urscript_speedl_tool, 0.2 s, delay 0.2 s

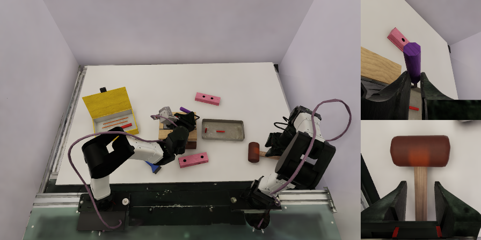R 382 877 380, -2 100 -9, 20 9 98, 45. L 35 792 510, 12 7 99, 64 -77 -2, 15. Camera 944, 0 85 52, 100 0 0

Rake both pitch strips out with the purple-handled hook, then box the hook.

speedl(in_tool([0.000, 0.000, 0.000, 0.00, 0.00, 0.00]), a=5) # right
rq_move(129) # right
speedl(in_tool([0.002, -0.028, 0.017, 0.00, 0.05, 0.01]), a=5) # left
rq_move(255) # left
